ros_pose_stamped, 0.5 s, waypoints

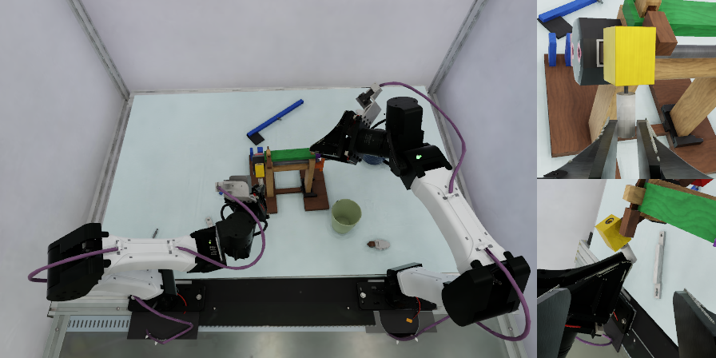R 278 -101 295, 47 82 -34, 28 -50 -82, 58. L 230 51 203, 98 -18 -5, -17 -96 24, 10. Camera -185 7 961, 50 2 -87, 0 -100 -3
right_pose: {position: {x: 0.2782, y: -0.1009, z: 0.2954}, orientation: {x: -0.819, y: -0.001, z: -0.285, w: 0.498}}
right_gripper: {position: 0.0585}
left_pose: {position: {x: 0.2299, y: 0.0515, z: 0.2029}, orientation: {x: 0.726, y: 0.023, z: 0.672, w: 0.147}}
left_gripper: {position: 0.0097}

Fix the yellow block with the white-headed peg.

right_pose: {position: {x: 0.2784, y: -0.1009, z: 0.2957}, orientation: {x: -0.819, y: -0.001, z: -0.285, w: 0.498}}
right_gripper: {position: 0.0596}
left_pose: {position: {x: 0.2361, y: 0.0518, z: 0.2131}, orientation: {x: 0.720, y: 0.028, z: 0.673, w: 0.166}}
left_gripper: {position: 0.0000}
